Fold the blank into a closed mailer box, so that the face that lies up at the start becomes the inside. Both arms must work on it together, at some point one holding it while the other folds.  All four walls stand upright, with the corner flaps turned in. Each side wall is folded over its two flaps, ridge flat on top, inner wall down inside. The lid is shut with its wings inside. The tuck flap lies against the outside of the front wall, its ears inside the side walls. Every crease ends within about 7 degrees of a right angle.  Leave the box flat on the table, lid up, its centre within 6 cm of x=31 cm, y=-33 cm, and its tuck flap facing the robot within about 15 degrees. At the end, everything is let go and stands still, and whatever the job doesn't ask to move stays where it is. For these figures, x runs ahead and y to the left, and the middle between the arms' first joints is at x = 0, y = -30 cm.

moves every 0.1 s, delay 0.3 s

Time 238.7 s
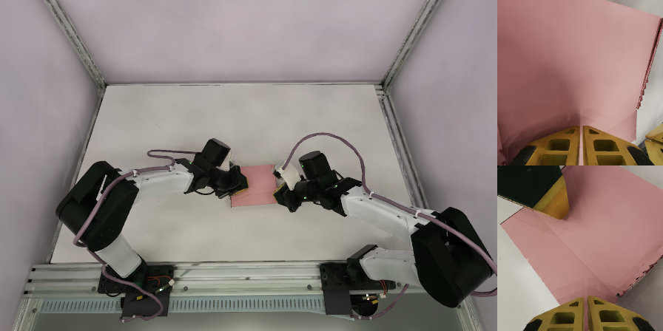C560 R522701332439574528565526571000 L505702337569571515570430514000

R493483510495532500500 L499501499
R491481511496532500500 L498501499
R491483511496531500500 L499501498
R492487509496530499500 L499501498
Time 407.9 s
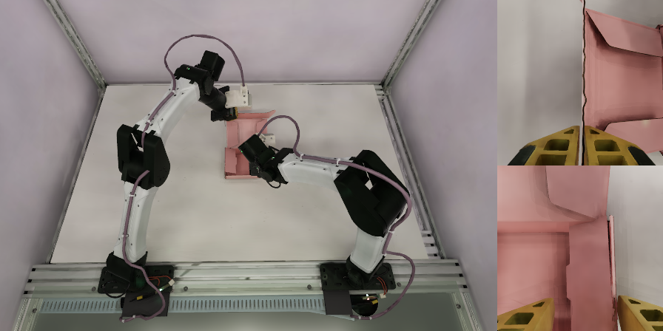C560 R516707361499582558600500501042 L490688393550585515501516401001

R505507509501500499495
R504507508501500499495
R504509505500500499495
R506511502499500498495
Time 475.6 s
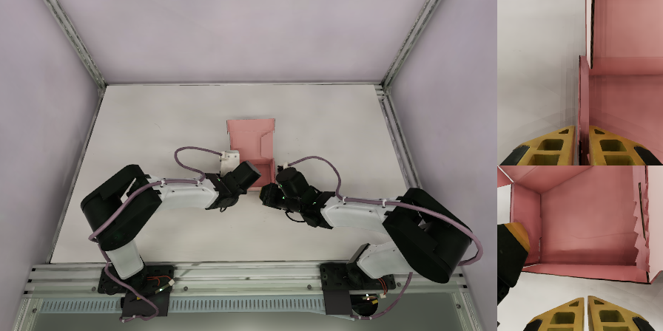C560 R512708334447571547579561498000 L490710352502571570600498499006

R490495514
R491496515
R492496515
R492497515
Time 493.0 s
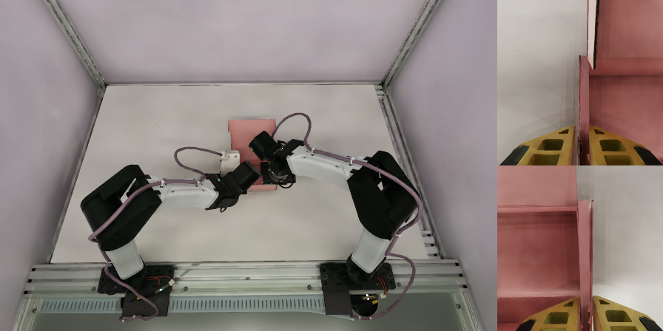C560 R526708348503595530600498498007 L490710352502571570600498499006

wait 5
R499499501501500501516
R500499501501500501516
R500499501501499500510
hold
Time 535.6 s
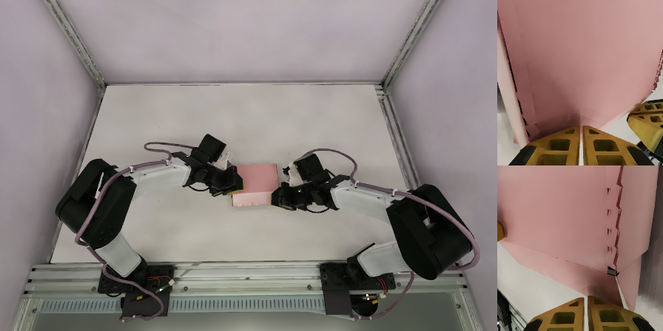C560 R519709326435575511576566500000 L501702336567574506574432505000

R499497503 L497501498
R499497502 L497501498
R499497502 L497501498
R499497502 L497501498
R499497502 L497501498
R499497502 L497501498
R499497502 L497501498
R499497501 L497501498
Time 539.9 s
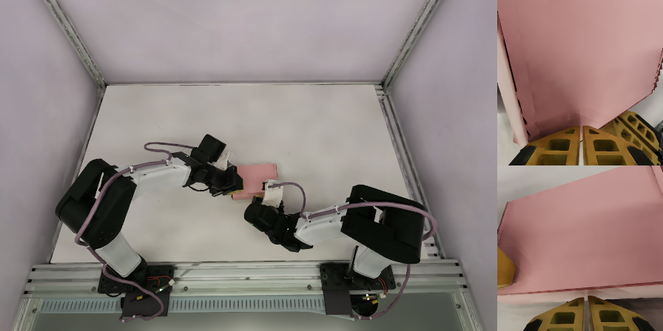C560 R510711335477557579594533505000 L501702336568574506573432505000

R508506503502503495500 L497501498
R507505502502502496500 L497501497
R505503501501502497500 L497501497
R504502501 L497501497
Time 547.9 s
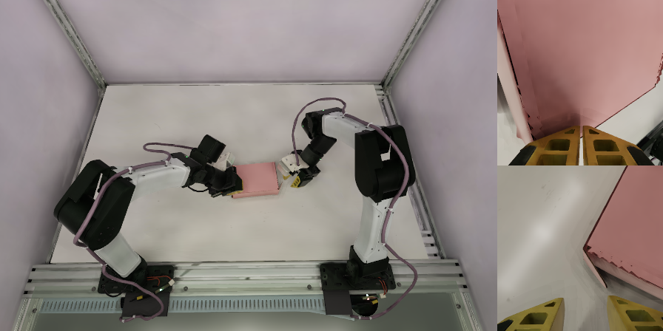C560 R532707346449578463446504584028 L501702335567574506574433505000

R493511505
R494508506
R496507507
R496506505501502500495
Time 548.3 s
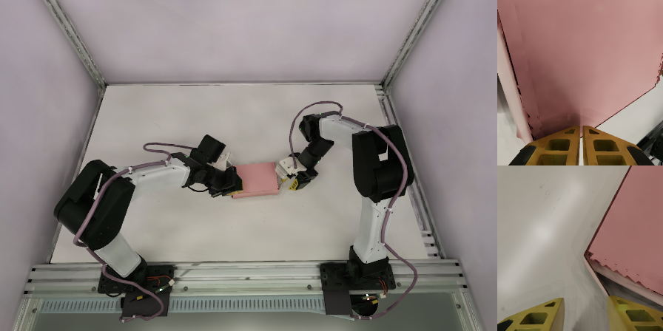C560 R531709345449578463446505584028 L501702335567574506574433505000

R496506504501502500495
R497505502501501500491
R497505502501501500494
R497504502502501501491
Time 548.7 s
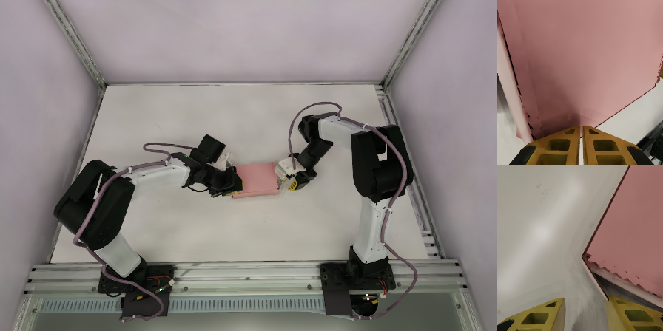C560 R531709345449578463446505584024 L501702335567574506574433505000

R496503503502501501493
R496502503503501501493
R496501504503501501500
R496501504503501501500
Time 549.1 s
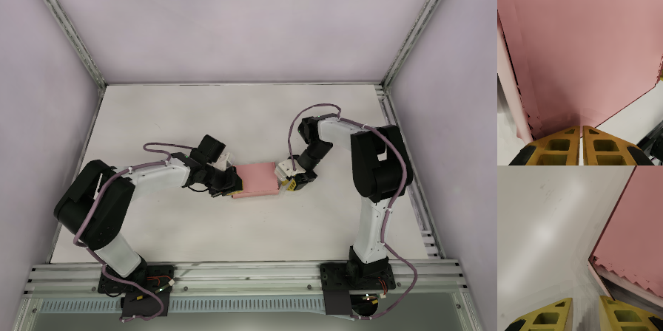C560 R531711344450577462446506584013 L501702335567574506574433505000

R496499506504502501500
R495499507504502501500
R495498508504501501500
R495497509505501501500
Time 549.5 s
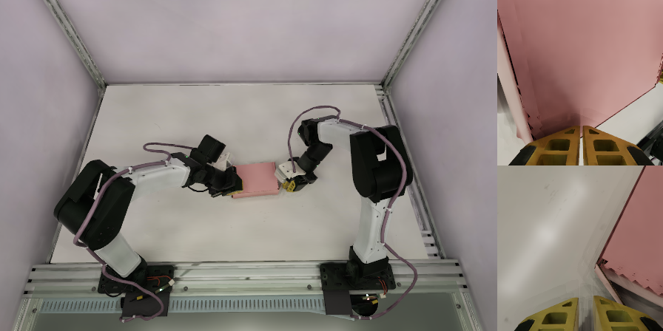C560 R531711343450577461446507584008 L501702335567574506574433505000

R496497509505501501500
R496497508504501501500
R497496507503501501500
R498496505
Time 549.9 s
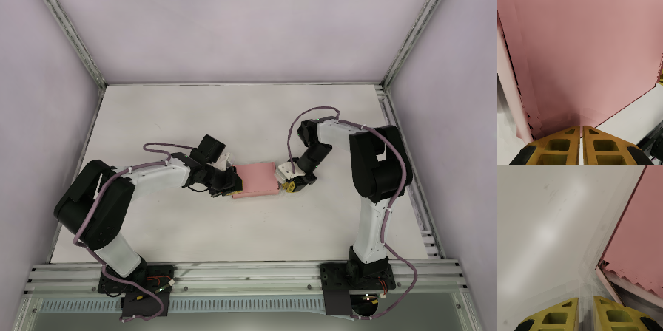C560 R530712343450577462446507584008 L501702335567574506574433505000

R499496504
R499496503
R499496503
R499498502
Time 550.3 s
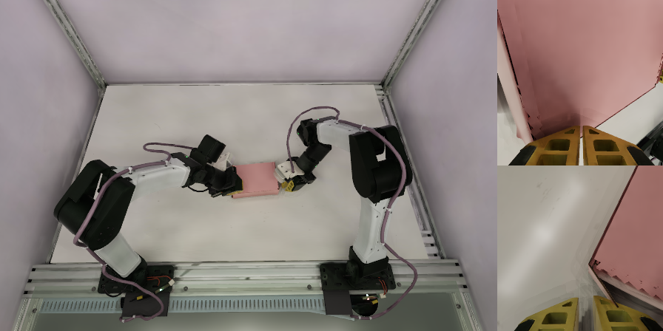C560 R530712344449578463447506585008 L501702335567574506574433505000

R500499502
hold
hold
hold
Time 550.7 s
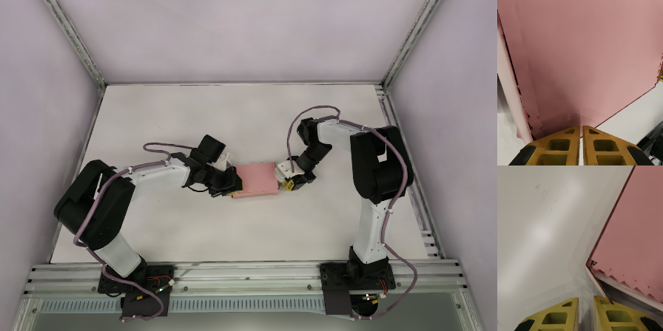C560 R530711344449578464447504585008 L501702335567574506574433505000

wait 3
R503496501
R505492503
R508489503
R510488500
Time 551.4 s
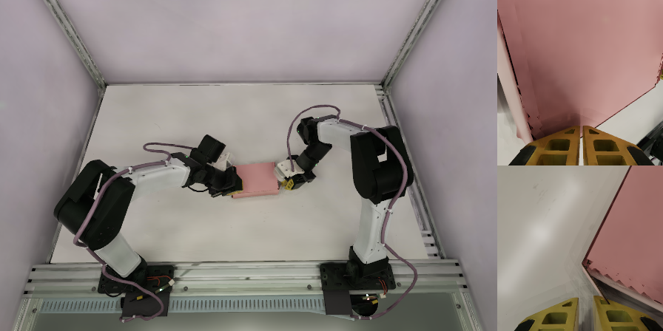C560 R530711345449578465447504585008 L501702335567574506574433505000

R510491497495505503521
R508495496493510506521
R504497495492514509512
R502500493491517510500
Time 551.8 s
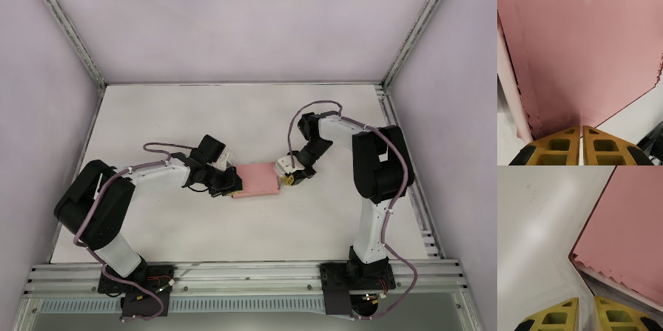C560 R530708348447578467448501585017 L501702335567574506574433505000

R499502496491518512500
R497502500493519512500
R497501502495514509500
R498501502497509506500
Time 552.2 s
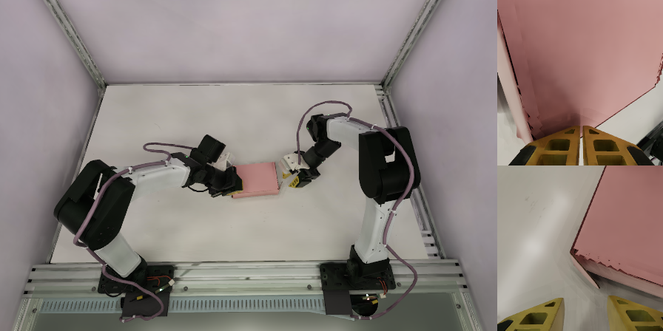C560 R531707347436571470460503592028 L501702335567574506574433505000

R496502501499505504500
R496506498499503502500
R495508495
R494509494
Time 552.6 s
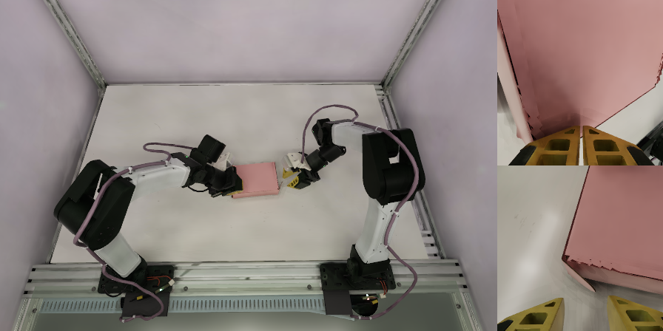C560 R530707348428565475469504595028 L501702335567574506574433505000

R495509493
R494509493
R494509493
R495509493
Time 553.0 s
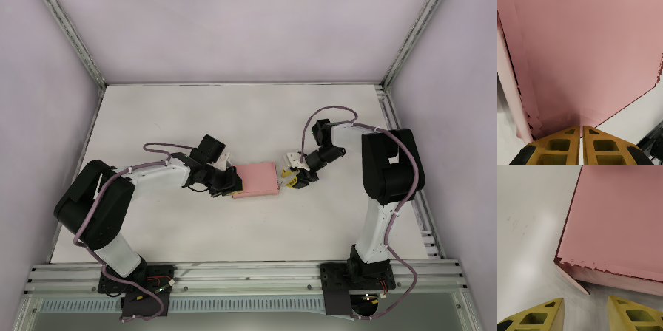C560 R530708348428565476471503596028 L501702335567574506574433505000

R496508493
R498506494
R499505494
R499505494
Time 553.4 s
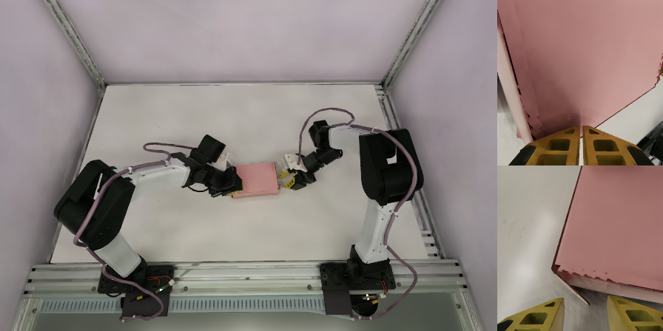C560 R528709348428565476471503596028 L501702335567574506574433505000

R500505494
R500504495
R500503497
R499501498
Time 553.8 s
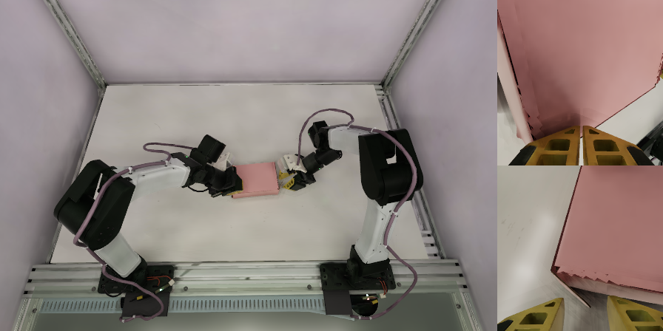C560 R528710347427564476472504596028 L501702335567574506574433505000

hold
hold
hold
hold
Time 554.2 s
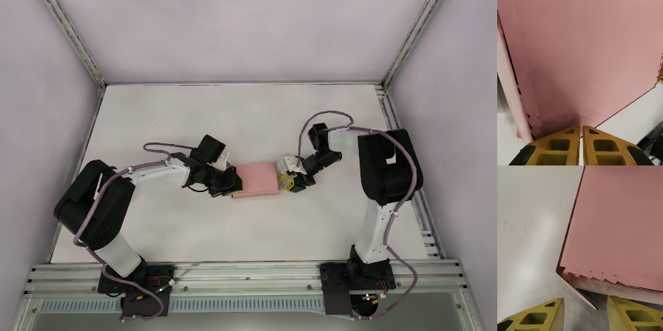C560 R527711346427564476472504596028 L501702335567574506574433505000

R501500498
R501500496
R501500495500500500492
R500498496501500500492
R500498496501500500491
R501498495
R501499497
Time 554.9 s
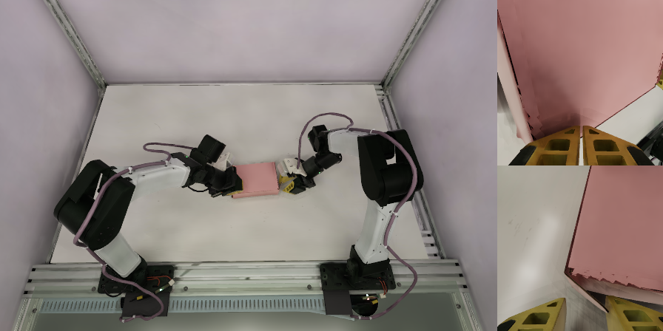C560 R528711345427564475472505596021 L501702335567574506574433505000

hold
hold
hold
hold
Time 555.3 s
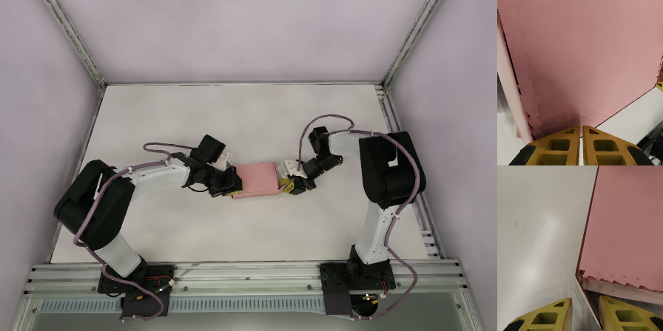C560 R528711343427564475472505596017 L501702335567574506574433505000

R501499500501500500494
R502498499501500500494
R503499498500500500494
R504500497
R504501498
R504501498
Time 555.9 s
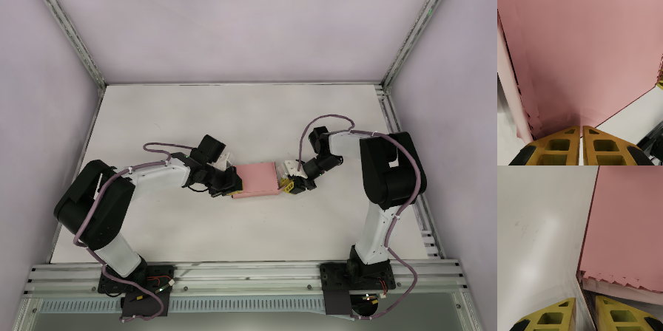C560 R528710343427564476472504596011 L501702335567574506574433505000

R503500499
R503500499
R503500499
R503500498495501499500
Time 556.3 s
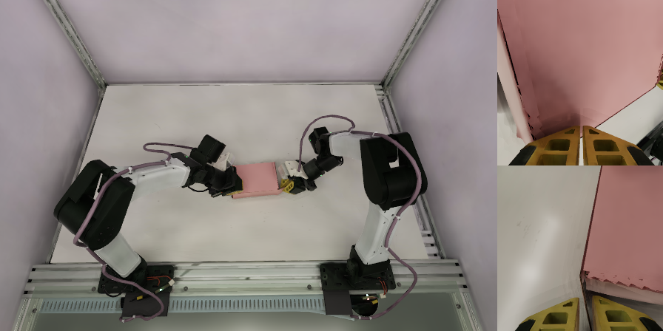C560 R528711343427564475472505596007 L501702335567574506574433505000

R504500497489502498500
R504500496483504497500
R503500497479504496500
R502503495475505496500
R503505492473506495500
R503504490472507495500
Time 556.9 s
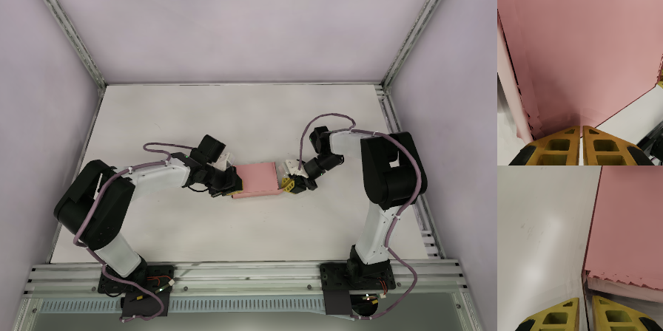C560 R529709343428563473473510596007 L501702335567574506574433505000

R503502491472507495500
R502501492472507495500
R502501492471507495500
R503500491470509496500
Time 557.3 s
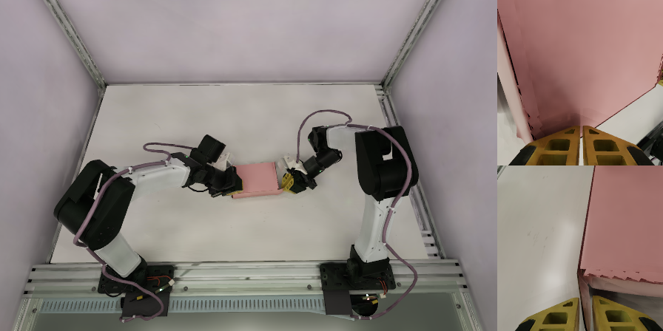C560 R529710342428560465477526594007 L501702335567574506574433505000

R502500491470511497500
R502499491470512497500
R502499492471512496500
R501498493471513496500
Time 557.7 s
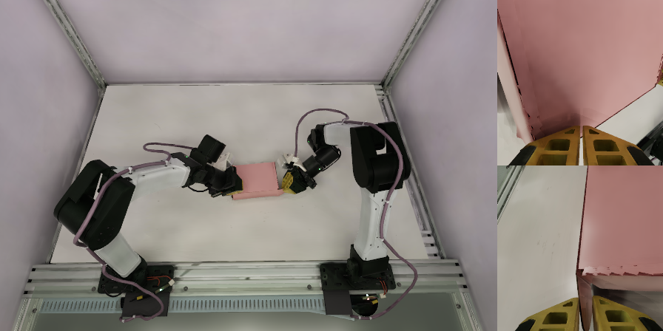C560 R529711340427554458485547587007 L501702335567574506574433505000

R501498494471513496500
R501498494471514496500
R501499493470514495500
R501500493470514495500
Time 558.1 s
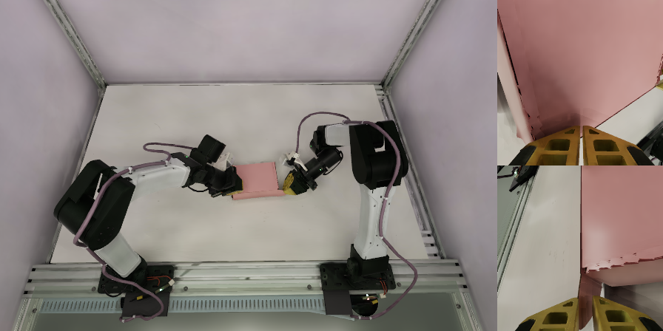C560 R530710338423547457494562579007 L501702335567574506574433505000

R501501491469514494500
R502502489469515494500
R502502489469515494500
R502501492471516494500
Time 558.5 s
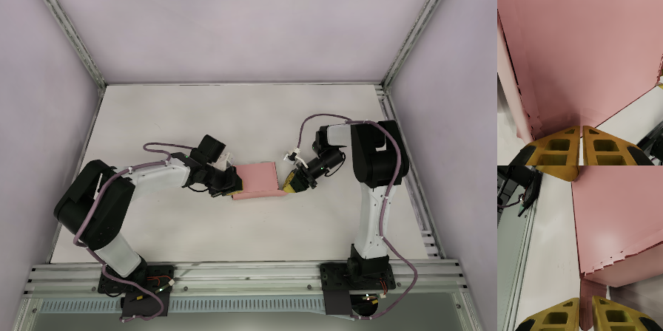C560 R529708338418541460506576565007 L501702335567574506574433505000

R501500496474516494500
R500499499477516493500
R500497502480515493500
R500495505482515492500
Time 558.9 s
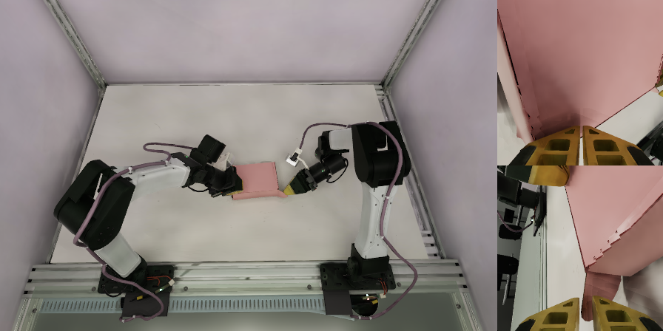C560 R530708334415536461517588545007 L501702335567574506574433505000

R500496506483515492500
R500498505483514492500
R500499505483514491500
R500499506483513491500
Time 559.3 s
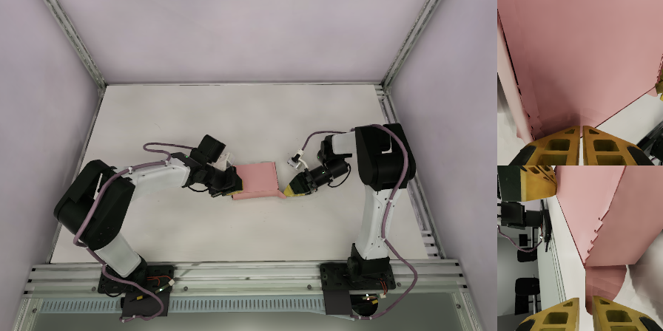C560 R530706332412535466528593524007 L501702335567574506574433505000

R500499506483512491500
R500500506488509494500
R501502504492506496500
R501503502495503498500
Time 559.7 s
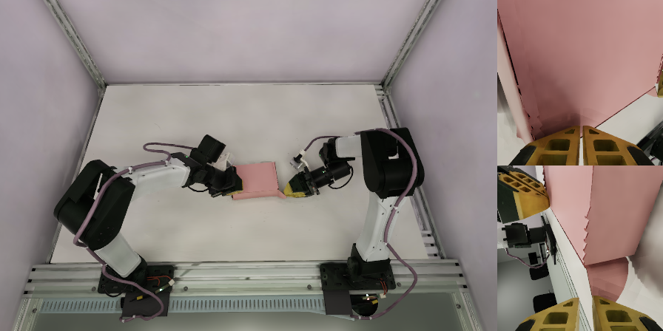C560 R529704332412538473539592503007 L501702335567574506574433505000

R501502502497502498500
R501502502
R501502502
R501502502
